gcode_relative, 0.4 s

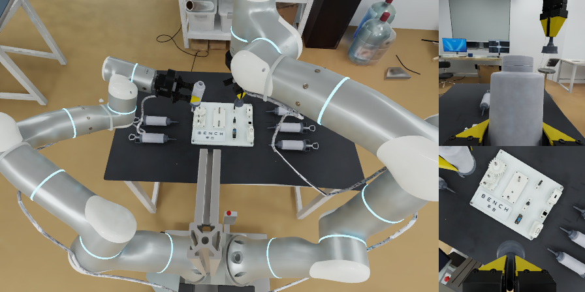R 506 -49 354, -1 1 -100, 50 -87 -1, 6. L 594 117 244, -6 -97 -25, -100 6 0, 43. Camera -95 20 1034, 49 0 -87, 4 -100 3

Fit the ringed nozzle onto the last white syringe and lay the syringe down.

T1 G91 G1 X17.3 Y38.7 Z17.0 A-0.1 B0.1 C0.0 S0.0
T2 G91 G1 X-11.5 Y-29.6 Z-1.1 A-7.0 B0.7 C-3.0 S27.8
